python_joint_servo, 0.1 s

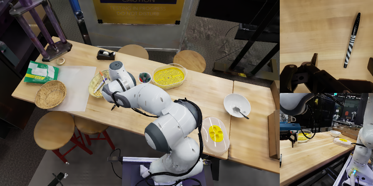R joints 12 5 21 -125 -1 130 59, 449 300 81, -3 1 -100, 44 90 0, 87. Camera -113 175 1202, 47 0 -88, 0 -100 0
arm.servo_j([0.215, 0.092, 0.367, -2.186, -0.009, 2.266, 1.032])
arm.gripper.move(0.087)

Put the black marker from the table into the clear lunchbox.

arm.servo_j([0.232, 0.128, 0.366, -2.153, -0.046, 2.276, 1.133])
